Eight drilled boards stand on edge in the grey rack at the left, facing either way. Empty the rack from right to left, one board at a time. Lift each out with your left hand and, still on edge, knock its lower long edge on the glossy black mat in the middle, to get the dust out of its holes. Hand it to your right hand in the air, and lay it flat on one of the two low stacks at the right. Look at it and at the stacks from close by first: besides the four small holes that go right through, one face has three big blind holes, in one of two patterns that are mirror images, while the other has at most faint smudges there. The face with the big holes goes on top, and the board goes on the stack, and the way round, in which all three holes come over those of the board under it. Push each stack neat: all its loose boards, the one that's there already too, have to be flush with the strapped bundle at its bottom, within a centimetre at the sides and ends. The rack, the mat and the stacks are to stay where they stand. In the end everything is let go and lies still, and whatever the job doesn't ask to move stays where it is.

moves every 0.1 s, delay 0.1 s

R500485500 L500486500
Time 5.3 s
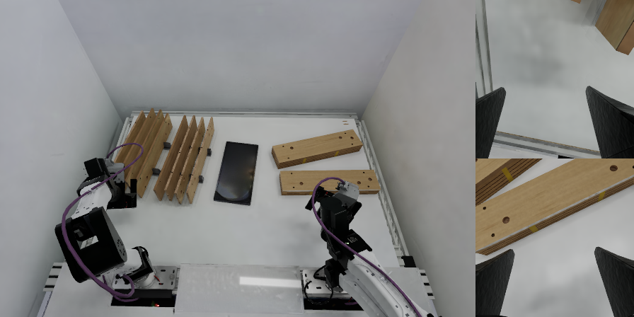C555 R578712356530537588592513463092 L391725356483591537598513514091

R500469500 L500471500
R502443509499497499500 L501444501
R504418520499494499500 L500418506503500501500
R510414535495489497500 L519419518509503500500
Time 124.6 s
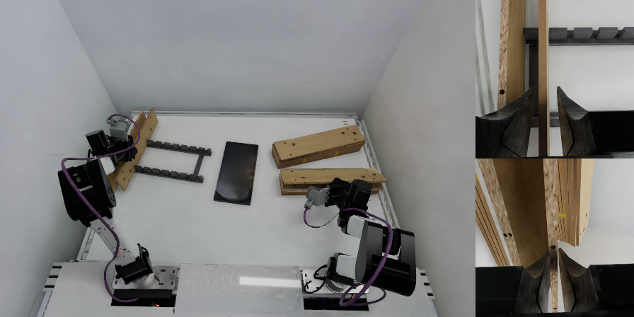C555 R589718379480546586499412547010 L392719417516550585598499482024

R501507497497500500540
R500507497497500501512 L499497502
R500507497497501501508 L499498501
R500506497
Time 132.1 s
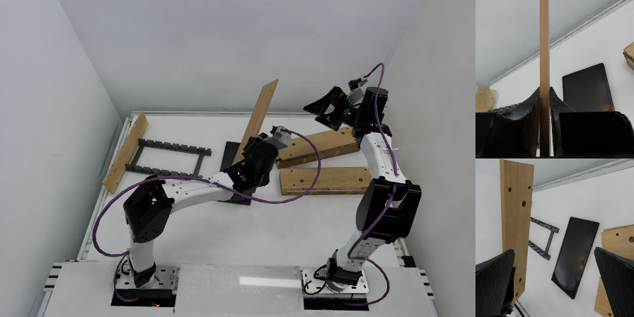C555 R562664415439525576560577522092 L513674395507512599581557487008

L499498500
L499498500
L499498500
R491497490497505498468 L498495494501505499493
R481493481494510497468 L498493488502511498493
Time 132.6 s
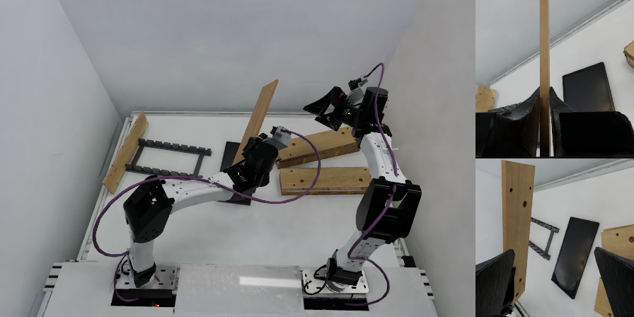C555 R562664415440525576560577522088 L512674394507512599581558487008

R464488463488517494476 L498488478503521496493
R452480446484523492500 L502479472506529493493
R450476438481529490500 L506473468508534490493
R455482437477534490500 L510469467509537489493
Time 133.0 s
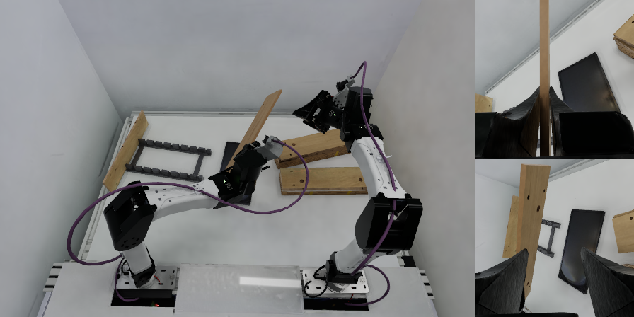C555 R548660406448535578566574510060 L508675387524514596576558472008

R464489442474538489500 L514473474508532490493
R470494445473542488500 L515477481507527491493
R480499450475541487500 L514484491506517494493
R488505456477540487500 L513490496504511495493
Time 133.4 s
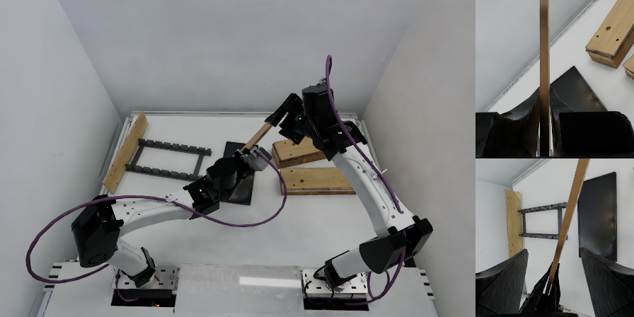C555 R524649387468553578572567484060 L508669378550508586570554454008

R507523480482532488500 L511492500504506496493
R520533500488525490500 L508491502504504496493
R527538516493518492500 L506491503504502496493
R520535524497513495500 L505491503504501496493
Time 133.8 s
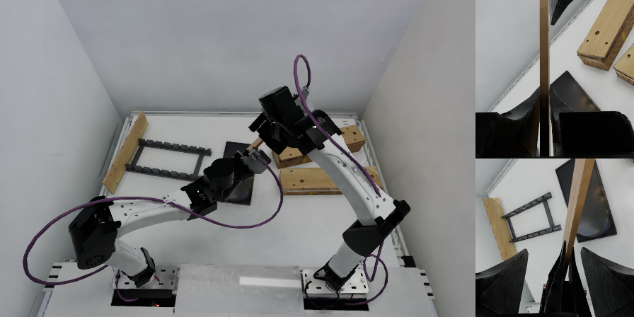C555 R518652380489567573572556459060 L510669377556508583568554449008

R513530526499510497500 L504491503503501496493
R506526527501507499500 L503494503502500497493
R505516521502506500500 L503498503
R505509515503505501500 L502501502
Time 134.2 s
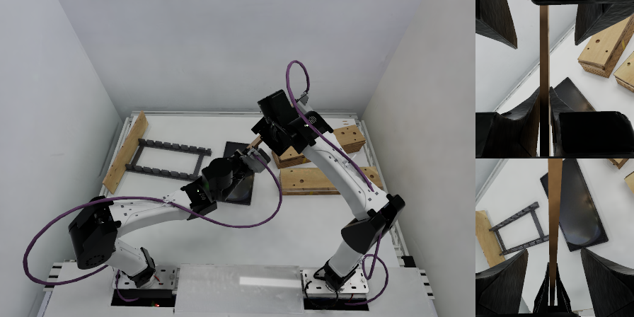C555 R520661385496571571571552453060 L511667377557503582569552450008

R506503510503505500500 L502503502
R506503507502504500500 L502504501
R507502506501504500460 L501503501
R508503505501504499460
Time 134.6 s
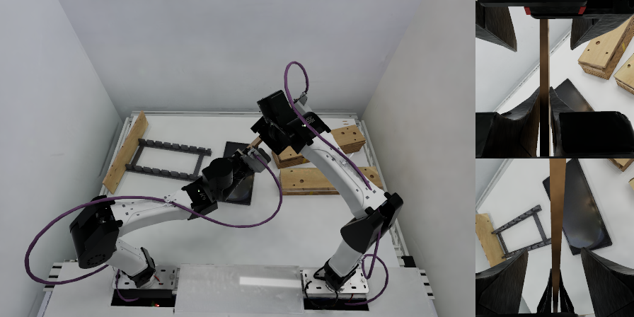C555 R520661386495569572570553453055 L511667377557503582569552450008

R507503504501504499460
R506503503501504499478
R504500502501503500483
R503498501501502500493
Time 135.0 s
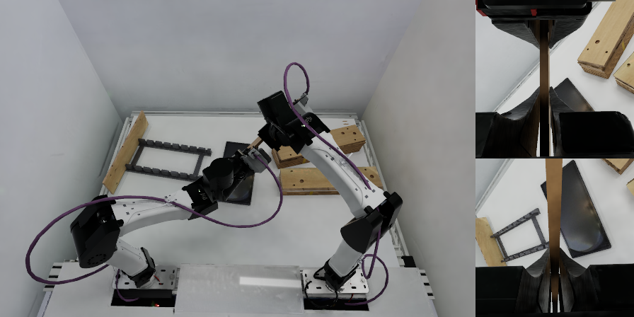C555 R521663387497569572569553451008 L511667377557503582569553450008

R503498501501501500493
R503498501501501499493
R503498501
R503498501
R503498501
R503498501
R503498500
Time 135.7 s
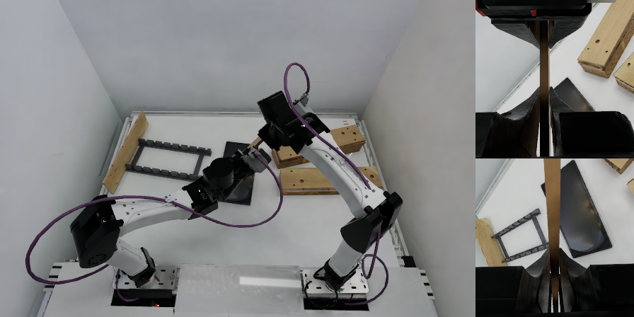C555 R521663387497569572569553451008 L511667377557504582569553450008

R502498500
R502498500
R502498500
R502498500
R502498500
R502498500
R502499500
R502499500
R502499500
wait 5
L500500500500500500525
L500500500500500500525
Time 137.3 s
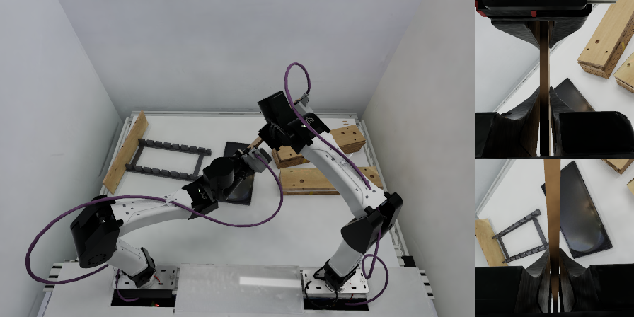C555 R521662387498569572569554451008 L511667377557504582569553450008

L497492487500500500523
R493500498498497504493 L494488475
R493499502499492502493 L476484468497498501500
R498497508500488497493 L460482465494496501500
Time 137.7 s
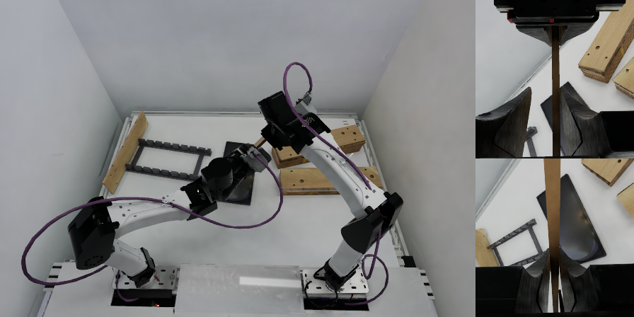C555 R525662389505567574570551450008 L511662374557500582570551451032

R506494519502481489493 L435500488489492501500
R510490527504476484493 L422525508483490502500
R510486534507471480493 L417551525478489505500
R508484539508467478493 L418568532474491507500
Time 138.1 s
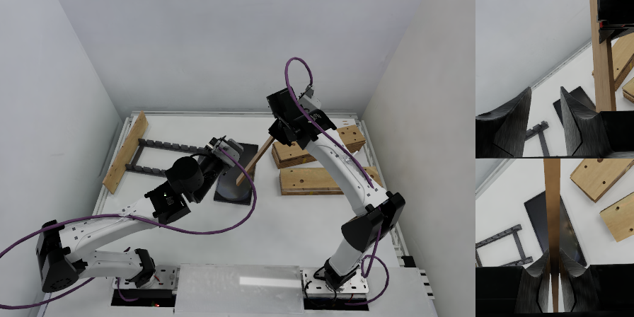C555 R533662392507567574581539457008 L491645371549492587580542458032

R506485540509465477493 L427573527473495506500
R506486540509463476493 L431571523473498503500
R506487539510463475493 L433570521473500500500
R506487539511462475493 L435570521472501497500
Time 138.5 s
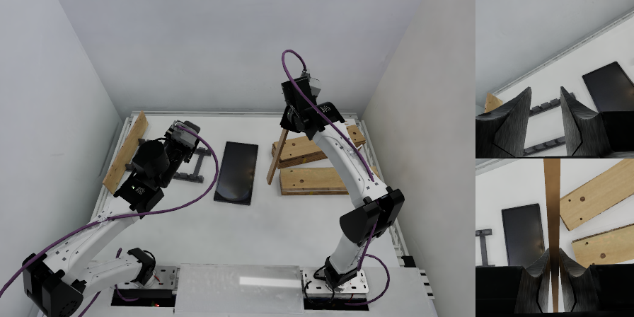C555 R542661401506563577597515480008 L461652384533503594587537468032

R505488538512462475493 L437572520472501495500
R505492537512462475493 L440574520472502493500
R505498535512462475493 L442577521472502492500
R506504533510462474493 L441575522474501490500
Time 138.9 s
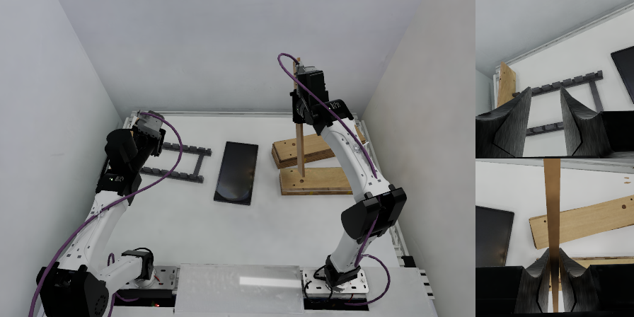C555 R551660409501558581599488507008 L434662393523516596592530473032

R506506529511461474493 L441569521476501489491
R506503527513461475493 L441561522479500489491
R506503525514460475493 L440558522481500489493
R506499522515460475493 L440559521482499489500
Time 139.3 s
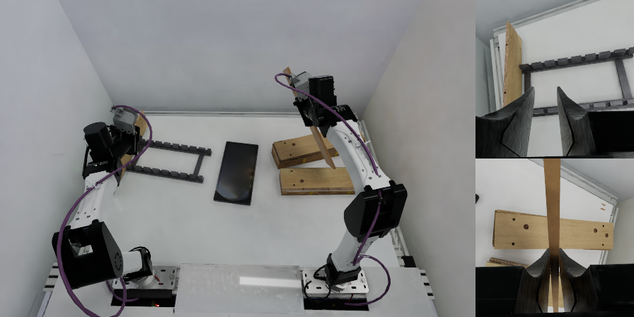C555 R560668415495560580586462534008 L410678403517532593596518477024

R506494519518460476493 L440562520482498489500
R505492518520459476493 L441564518482498489500
R504495515520459476493 L455556513484499490500
R504497516519459476493 L468550507486500490500
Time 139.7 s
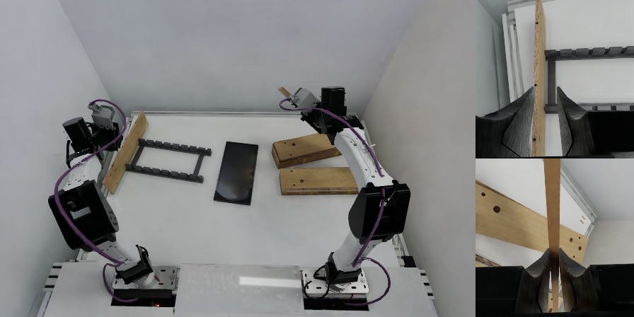C555 R570677417488560579561441554008 L387690412511541590598510484024

R502498515519461477493 L489538498488502491500
R500498514518462478493 L503529495491504492500
R497497512518464481493 L509524492492504493500
R495494510517466483493 L511524491492504493500
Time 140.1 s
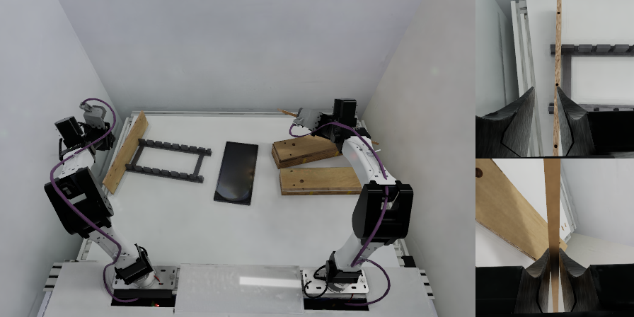C555 R579686417482561577528428564008 L379695415510545589599507486024

R493494510517468486493 L510524491492504493500
R492495510516471488493 L510525491492504493500
R489503510515473491493 L509523491492503494500
R487512510514476493493 L506519493494502495500
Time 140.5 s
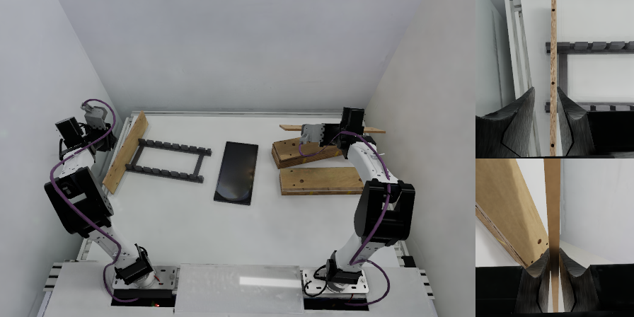C555 R584691417477562575502423564008 L380697415513547588599504484024

R484516510512480497493 L504512494496501497500
R482517511510483500493 L502505497
R481507513509486503493 L500503498
R481498514509488504493 L500502499
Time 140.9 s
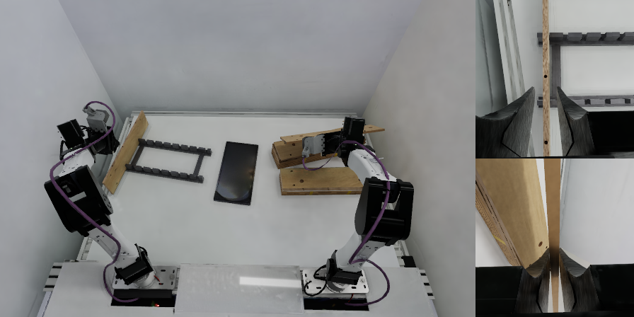C555 R585700416475561575488421561008 L382701413516550585598500482024

R481491512508489505493
R481490511508489506493
R481492510506490506493
R481493509506490507493
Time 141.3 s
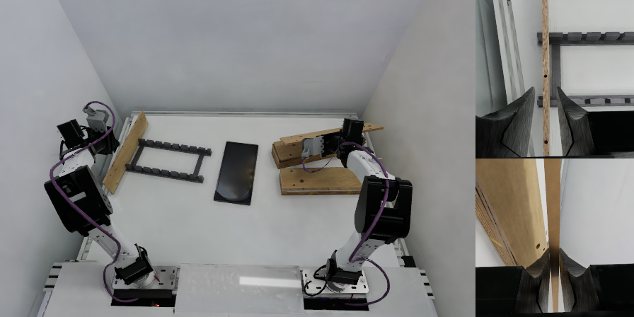C555 R585699418474560576486420558008 L382701413516550585598500482024

R482494507505491506493
R484495505503492506493
R487496503502493505493
R490497501501495504493
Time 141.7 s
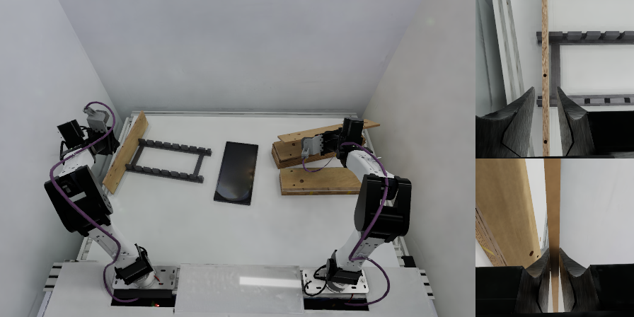C555 R583698420469556577486417554008 L382701413516550585598500482024

R493498500500496503493
R497498500
hold
hold
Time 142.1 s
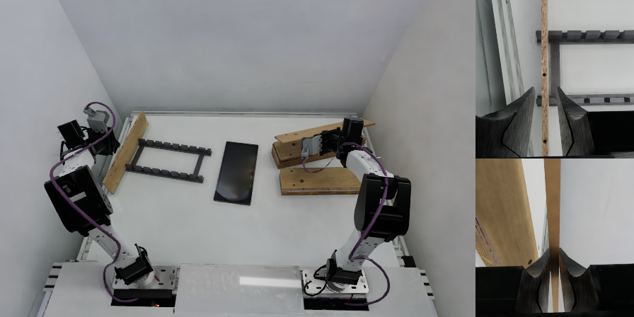C555 R580698420464554576487416553008 L382701413516550585598499482024

R502499501
R503499500
R502499500
R502499501
hold
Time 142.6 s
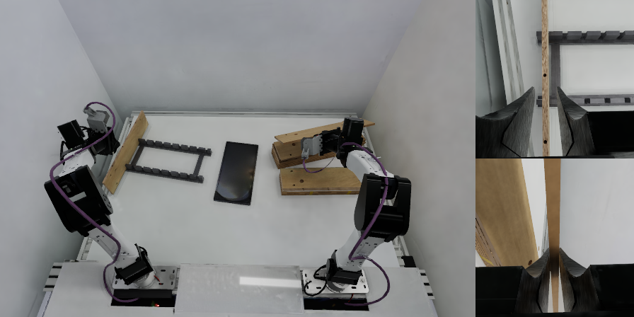C555 R580698420463554576487416553008 L382701413516550585598500482024

hold
hold
hold
hold
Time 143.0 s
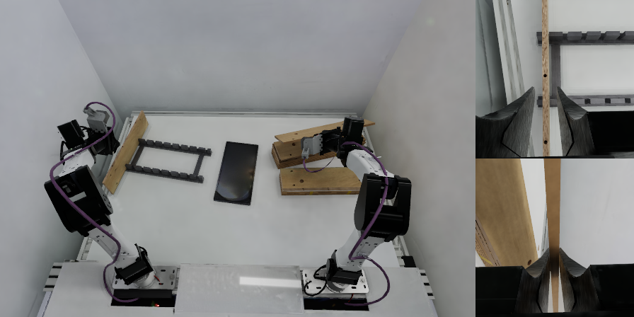C555 R580698420464554576487417553008 L382701413516550585598500482024

hold
R503509500500502499493 L500514500
R504518500501503498493 L500529500
R504527501 L500544501
R503534500 L498552502
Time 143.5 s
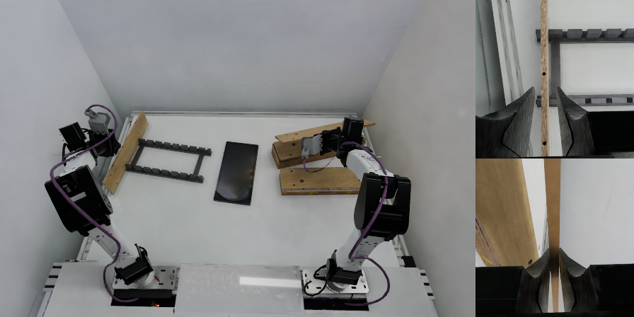C555 R581699420465554576487416553008 L382705412516550585598500482024

R501539498 L497543504
R500538497 L497529506
R500531498 L496510507503500502500
R499526498 L496499507504500502500
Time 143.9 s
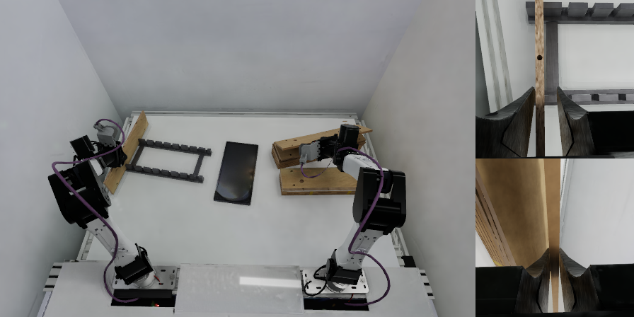C555 R582710420466556575487418555008 L383721411517552584598497482024

R499516499 L497496506503500502500
R499510498 L498498504
R499507496501500500540 L499500502
R498507495500500501540
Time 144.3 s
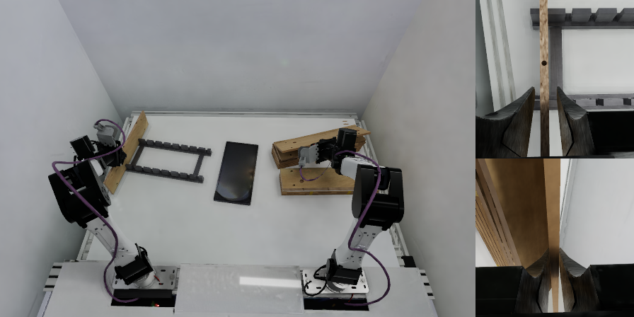C555 R582713421466554577486416553010 L382720413516550585598500482024

R498509494499500501540
R498511492497500501512
R498511492497500501508
R498508495497500501500
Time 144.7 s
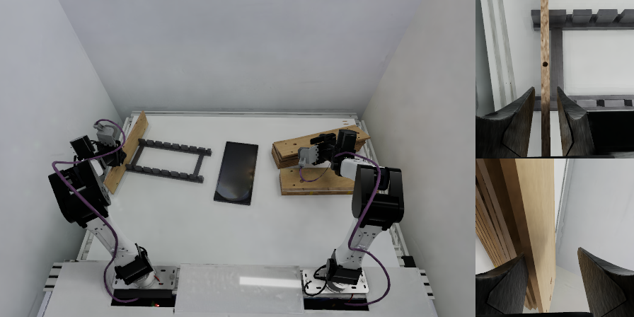C555 R582713421466553578486416552054 L382720413516550585598500482024

R499504497
hold
hold
R503499487498502502536 L500500500500500500476
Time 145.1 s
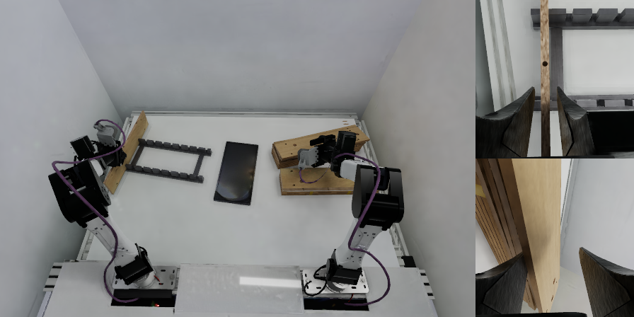C555 R582715420466554577486416552056 L382720413516550585598500482024

R507497474498504503536 L500500500500500500476
R510494470493513511527 L500499500500500500484
R513485474490521518500 L502500500500500499493
R515481482485530526500 L502489500500500499493
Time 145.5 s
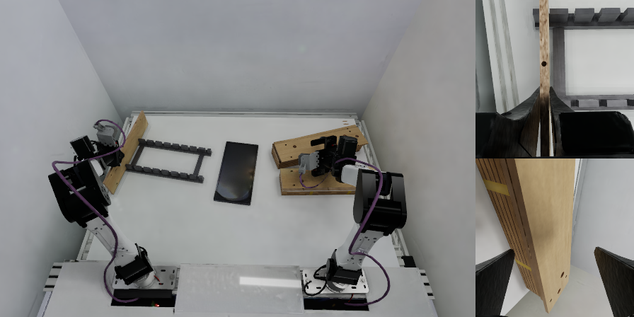C555 R582715414467555577491418556092 L381720413515550585598501482008

R517490481480536532500 L502478500500500499493
R517497482476540536500 L502459500
R517497484475542537500 L502440500
R516500486475543538500 L523431497501501499493
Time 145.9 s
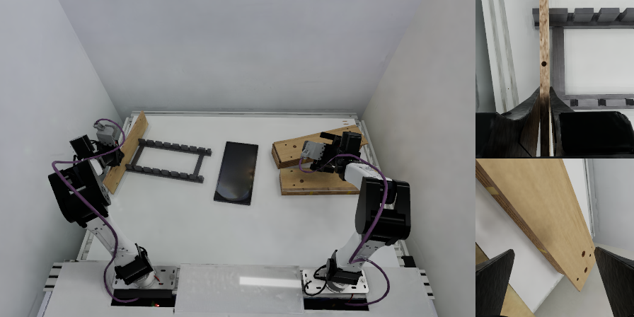C555 R585712409475560576536433565092 L381719412515553583599499483008

R516503487475544538500 L545424496503503500493
R515511489474544538500 L576438492505505500493
R513520491473544539500 L604456492505507499493
R510527492474540536500 L614478488504507498493
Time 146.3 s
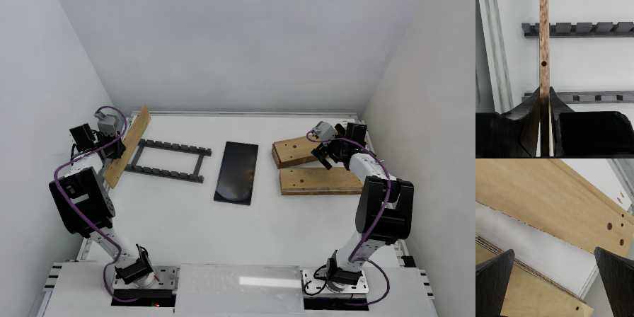C555 R589710409481565574572459555092 L393705411517553583598500480008

R508527492475537533500 L609489487503504498493
R505526494481528524500 L598485492506500499493
R503523499486521517500 L593476497509498500493
R501522504492513510500 L593469501512497499493
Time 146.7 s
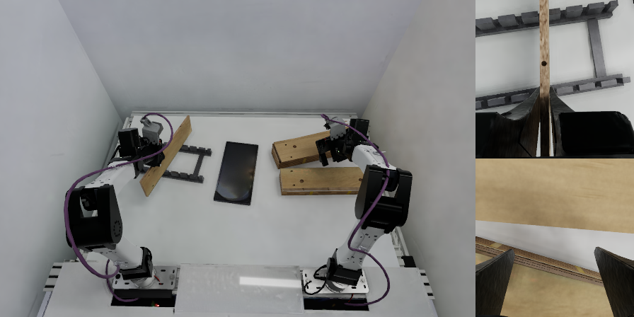C555 R590718408482574565594494532092 L435710401529560575594497466008

R500520509494508506500 L594469502513497498493
R499512516497505503500 L594472500512496497493
R498503524500504501500 L594475500511495496493
R497497527501503500500 L595479503510495495493
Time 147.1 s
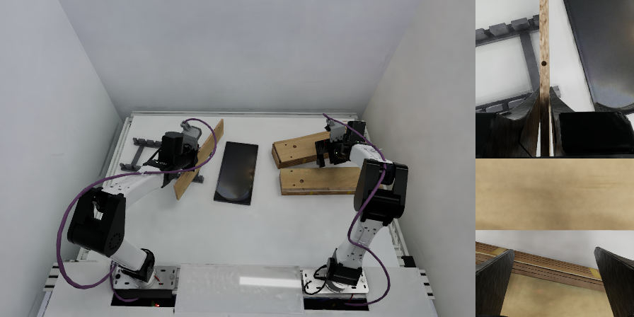C555 R590725409482577561596501527092 L464709396533558574591500459008

R496495528 L597479507510495494493
R494496524 L575491514511493493493
R494499518 L552504518512492492493
R496500510 L525509520512491491493
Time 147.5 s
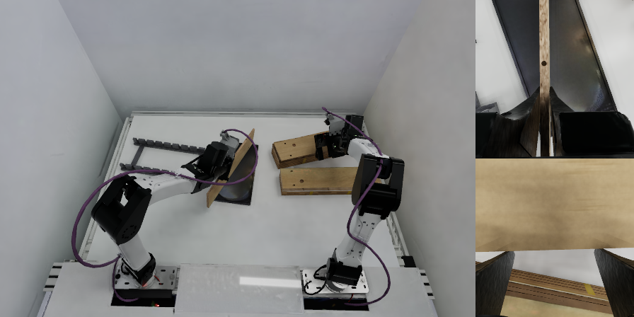C555 R590724416483576563597501526092 L493715391536560572589502454008

R497500506 L508509521510491493493
R498500504 L502508515509493494493
R498500503 L500509512507494495493
R497500503 L500513510506495496493
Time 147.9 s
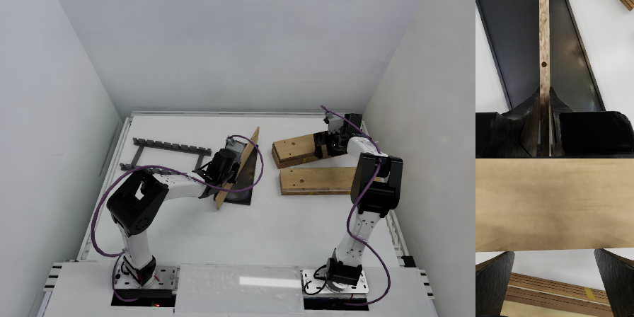C555 R590724417483576563597501526092 L497721393536555576590501457008

R498500503 L500519509505495497493
R500500500500500500500 L500500500500500500493
R500500500 L500500500
L498500497
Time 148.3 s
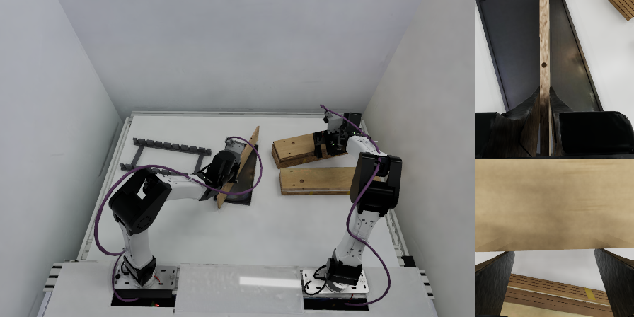C555 R589724418483576563597501525092 L497721395537550578591500458008

L498500498
R503482487 L499474498500499503493
R506465476 L500448497501499504493
R497434476501501508500 L507425497509496510493
R486406480503501516500 L513405497517493515493
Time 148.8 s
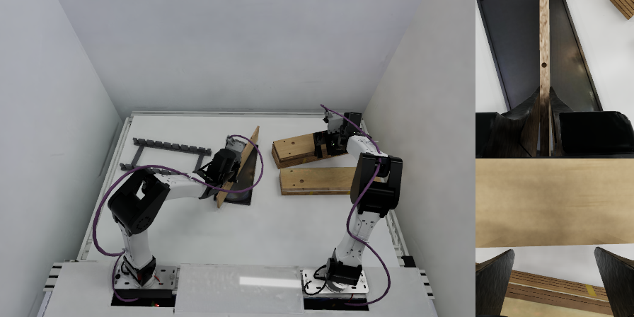C555 R589719415483577562597502525092 L497718394534555576591503458008

R472399488506502529500 L522396500528491519493
R460404493507503541500 L525394502533489522493
R450419488504503549500 L517398505536486524493
R446427487502502554500 L510404508537483525493
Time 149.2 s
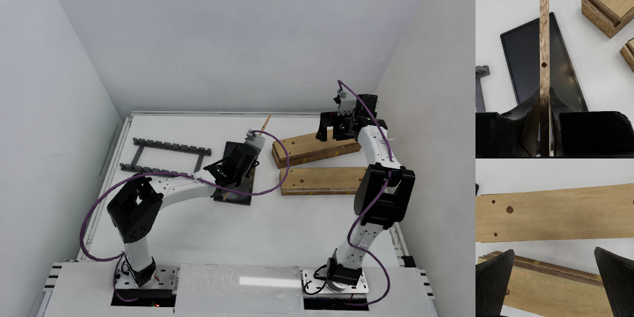C555 R582693416469565569595520523092 L508698391527543586588526459008

R447425490503502554500 L503422509532482522493
R450418494507503552500 L499435508527484518493
R459427494508502543500 L494449506519486510493
R467440494507501534500 L492454506514489503493
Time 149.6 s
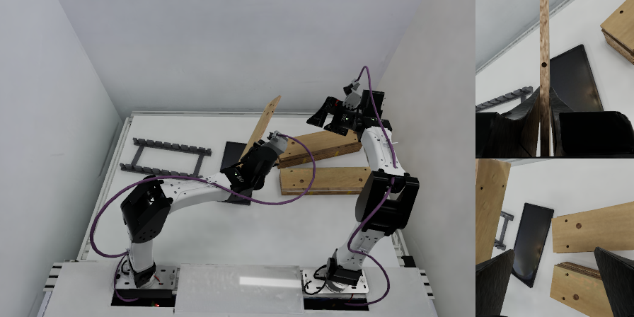C555 R569676416448543574577561518092 L513684392514525596580555475008

R479460495506499522500 L493459504511491497493
R485476495504498513500 L495463503509493495493
R491486493503497507500 L497467502508495494493
R494489493503497504500 L498469502507495494493
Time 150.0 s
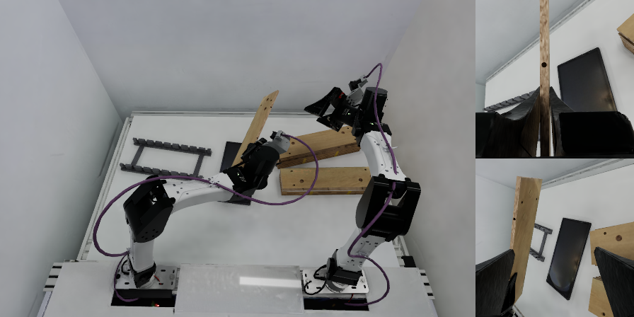C555 R564666417442528577562576519092 L512680393508520598577561481008

R495491492503497502500 L499472501507496493493
R496493492503498501500 L499478500505497495493
R497494492502498500500 L499488499503499497493
R498494494 L499495498
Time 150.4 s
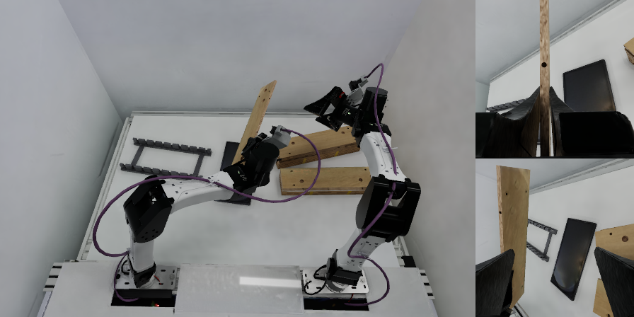C555 R563665416441526576560577520092 L512674394505513599581558488008

R499495497 L500497499
R500499500 L500498499
R500502501
R501502501
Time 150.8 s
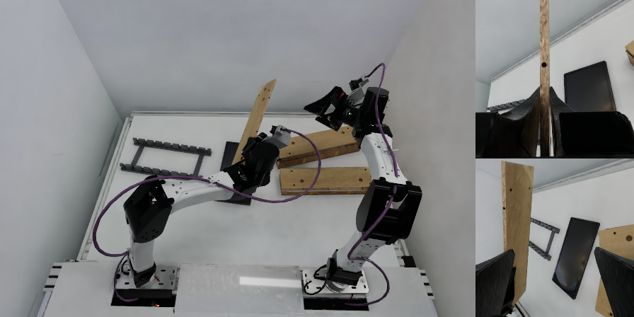C555 R562663415440525576560577522092 L512673394504513599581557489008

R501502501
R501502501
R501502501
R501502501
R501502501
R500502501
R500502501 L500503499
R500502501 L500504499
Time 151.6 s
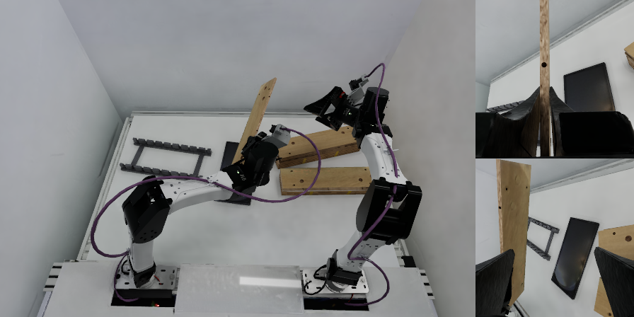C555 R562663415440525576560577523092 L512672394505512599582557489008

L500504500
R500502501 L500504500
L499504500
L499504500
L499504500
R495496491498503499468 L499501494500505500493
R489490482495506498468 L499499488501511499493
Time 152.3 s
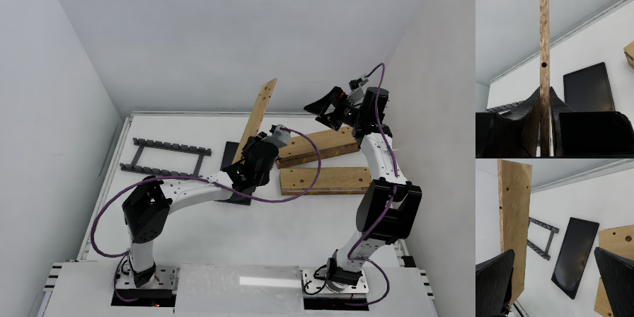C555 R562663415440525576560577522088 L512672394506513599581557488008

R478480464492512496476 L499495478503521497493
R470469447489517494500 L502485471505529494493
R465466438486522493500 L506477468508535491493
R466470438483525493500 L510471468509537489493
